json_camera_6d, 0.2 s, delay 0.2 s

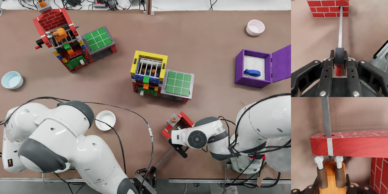R 226 224 1015, 6 17 98, -71 -69 16, 45. L 40 398 942, 51 -35 78, 73 66 -18, 19. Camera 1063, 0 -32 -95
{"right": {"position": [0.226, 0.224, 1.015], "rotation": [-0.704, 0.706, -0.077, -0.707, -0.688, 0.164], "gripper": 0.045}, "left": {"position": [0.040, 0.398, 0.942], "rotation": [0.454, -0.664, -0.594, 0.729, 0.660, -0.181], "gripper": 0.019}}

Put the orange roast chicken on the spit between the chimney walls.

{"right": {"position": [0.229, 0.222, 1.014], "rotation": [-0.701, 0.709, -0.078, -0.711, -0.685, 0.161], "gripper": 0.005}, "left": {"position": [0.040, 0.398, 0.942], "rotation": [0.454, -0.664, -0.594, 0.728, 0.661, -0.182], "gripper": 0.000}}
